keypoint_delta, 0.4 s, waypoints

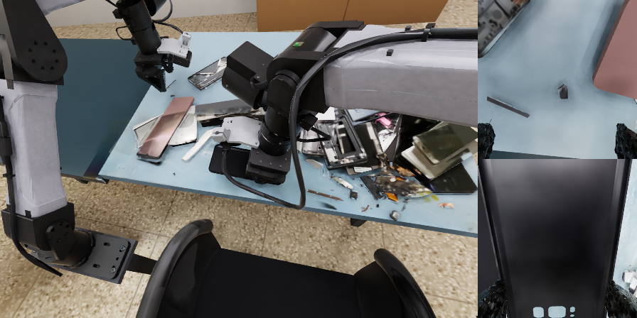R 2 396 224, -23 97 5, 20 0 98, 68. L -253 392 519, -1 100 -2, -7 -2 -100, 82. Camera 452, -10 85 52, 99 12 0

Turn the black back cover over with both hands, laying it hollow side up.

R499516500502500511498500489 L501513496504500545498498460
